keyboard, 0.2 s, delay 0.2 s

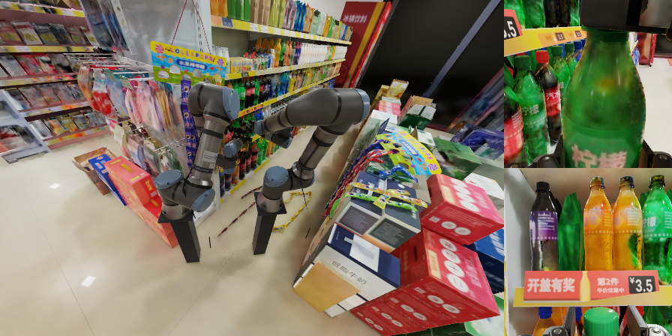R 6 462 1034, -81 -9 58, 58 1 81, 50. L 3 573 1042, 27 21 94, 96 0 -28, 62. Camera 1346, 6 63 77, 100 -9 0

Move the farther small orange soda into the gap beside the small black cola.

R> a13 r31 w28 L> x40
